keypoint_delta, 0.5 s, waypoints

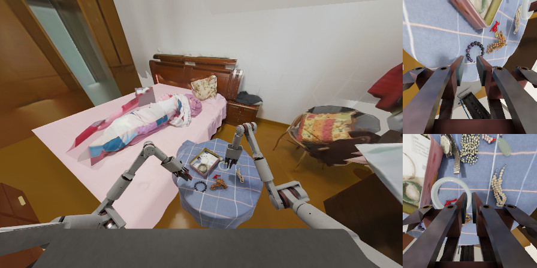R 184 665 436, -2 100 0, 98 2 -21, 9. L -85 661 349, 55 83 -10, 82 -56 -14, 23. Base. Camera 752, 0 65 76, 100 1 0

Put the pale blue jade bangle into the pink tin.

R429487570488497502471500506 L500500499505498501498503503
